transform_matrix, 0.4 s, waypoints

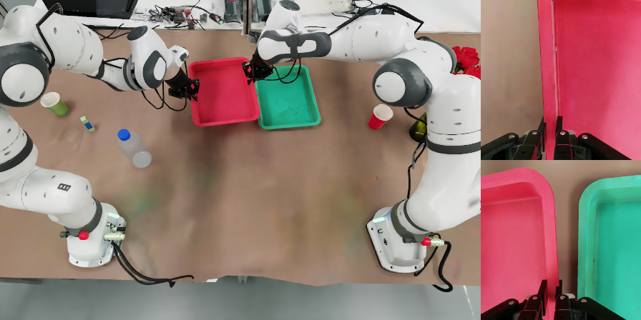R 570 -17 107, -5 31 -95, 14 -94 -32, 13. L 479 215 110, 8 -31 -95, 13 -94 32, 13. Camera -239 5 1034, 43 2 -90, 2 -100 -1
right matrix: 0.989 0.139 -0.049 0.570 0.148 -0.939 0.312 -0.017 -0.003 -0.316 -0.949 0.107; gripper: 0.013
left matrix: 0.988 0.134 0.076 0.479 0.151 -0.938 -0.313 0.215 0.029 0.321 -0.947 0.110; gripper: 0.013

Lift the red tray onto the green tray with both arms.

right matrix: 0.993 0.112 -0.040 0.589 0.119 -0.943 0.310 -0.189 -0.003 -0.313 -0.950 0.108; gripper: 0.000
left matrix: 0.991 0.124 0.044 0.510 0.131 -0.943 -0.305 0.046 0.004 0.308 -0.951 0.108; gripper: 0.000
